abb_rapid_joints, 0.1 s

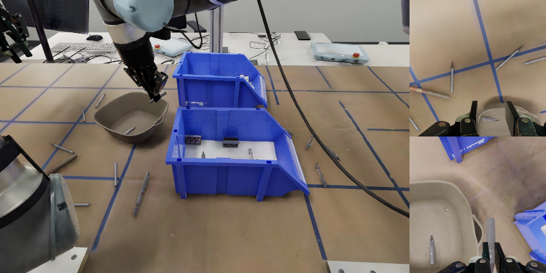R joints 133 -61 81 -113 -102 74, 462 149 174, 18 -12 -98, -53 -85 0, 9. L joints -55 -100 -92 -86 79 -39, 530 522 254, 0 -23 -97, 97 -26 6, 34. Camera -68 -18 508, 74 5 -67, 5 -100 -2
T_ROB_R: MoveAbsJ [132.6,-61.1,80.8,-113.4,-102.5,74.2], vmax, fine, tool0;
T_ROB_R: g_MoveTo 9.4;
T_ROB_L: MoveAbsJ [-55.2,-99.6,-91.7,-85.9,79.4,-39.4], vmax, fine, tool0;
T_ROB_L: g_MoveTo 33.8;

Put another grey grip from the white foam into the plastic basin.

T_ROB_R: MoveAbsJ [133.5,-56.5,78.4,-115.8,-102.4,74.2], vmax, fine, tool0;
T_ROB_R: g_MoveTo 0.0;
T_ROB_L: g_MoveTo 33.5;
